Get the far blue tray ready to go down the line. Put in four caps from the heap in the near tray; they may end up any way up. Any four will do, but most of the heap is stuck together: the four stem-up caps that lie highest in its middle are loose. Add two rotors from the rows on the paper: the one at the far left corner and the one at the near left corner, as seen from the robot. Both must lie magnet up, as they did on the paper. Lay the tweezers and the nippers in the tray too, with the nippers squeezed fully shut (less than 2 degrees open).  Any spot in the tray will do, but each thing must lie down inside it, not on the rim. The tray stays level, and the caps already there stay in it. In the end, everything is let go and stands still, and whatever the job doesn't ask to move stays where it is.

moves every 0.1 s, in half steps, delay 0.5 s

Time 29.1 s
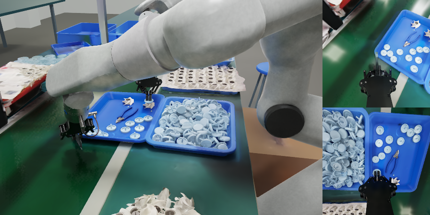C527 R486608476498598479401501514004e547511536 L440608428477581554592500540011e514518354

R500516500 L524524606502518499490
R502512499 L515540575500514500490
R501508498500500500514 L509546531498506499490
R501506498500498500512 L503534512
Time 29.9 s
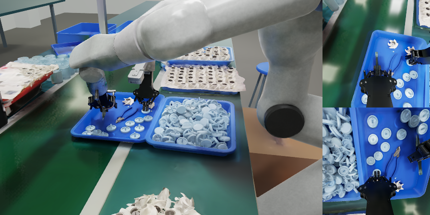C527 R485617477497598479402501518005e546516534 L450614472494581558599500510011e508526386

L500502500500500500509
hold
hold
hold
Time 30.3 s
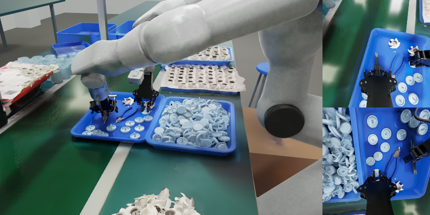C527 R485617477497598479402501517014e546517533 L450618472494581558599500510012e509528390

R501476502 L502472499
R501454502 L501442498
R507424525496502501500 L508414460
R519408545490502503500 L522406425
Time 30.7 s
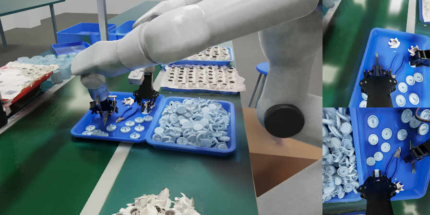C527 R485618477497598479401501517014e546516534 L449618471494581558600500510021e509527388

R528416575487502506540 L530422392502498501540
R536432590483502505540 L538438383502500501540
R532454578487504504540 L532460400500500500538
R523468560490504503526 L524470423500500500519e535488424
R513484530494500502514 L512484461500500500508e522500461
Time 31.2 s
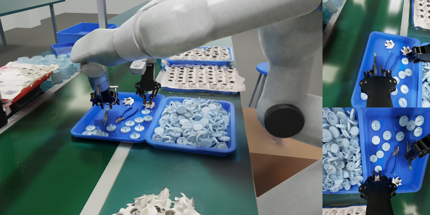C527 R489605480498597476401502517014e551511541 L453604464495582558599499510021e509521375

R499494513499502502505e513506509 L503494489
L503498503
hold
hold
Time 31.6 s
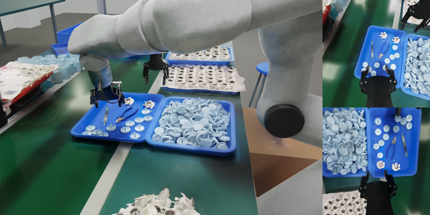C527 R495595494496594467401502517066e563505553 L459595444495581558600500509069e513514354

hold
hold
hold
hold
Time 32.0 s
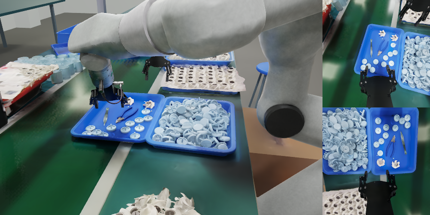C527 R495595496495594466402501517070e566505555 L460594442495581558600500510070e515514350

hold
hold
hold
hold
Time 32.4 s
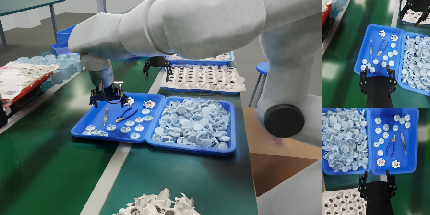C527 R495595496495594466402501517070e566505555 L460594442494581558599500510070e515514350

hold
hold
hold
hold
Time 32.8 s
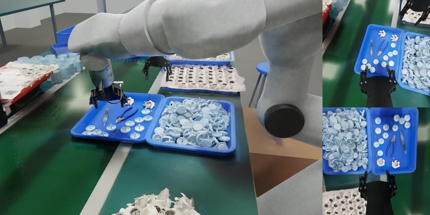C527 R495594496495594466402501518070e566505555 L460594442494581558599500510070e515514350

done
